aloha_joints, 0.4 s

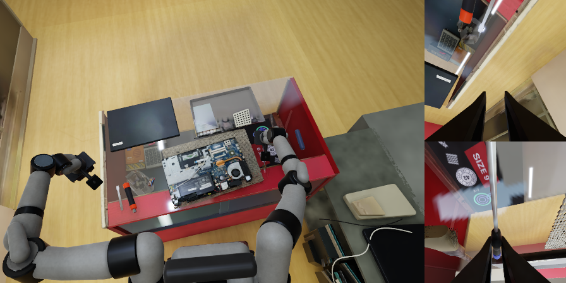R joints -46 26 -43 -45 -109 -41 -12, 590 -277 13, 42 -3 -91, 9 100 1, 12. L joints -55 86 -51 -89 -30 -46 -57, 380 477 212, 11 13 -99, -73 68 1, 23. Camera -15 -18 1162, 47 -1 -88, -5 -100 -2
[-0.952, 1.496, -0.894, -1.561, -0.526, -0.796, -1.003, 0.26, -0.809, 0.446, -0.752, -0.787, -1.899, -0.723, -0.208, 0.13]

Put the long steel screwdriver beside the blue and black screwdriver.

[-0.952, 1.496, -0.894, -1.561, -0.526, -0.796, -1.003, 0.26, -0.892, 0.586, -0.851, -0.969, -1.689, -0.769, -0.313, 0.02]
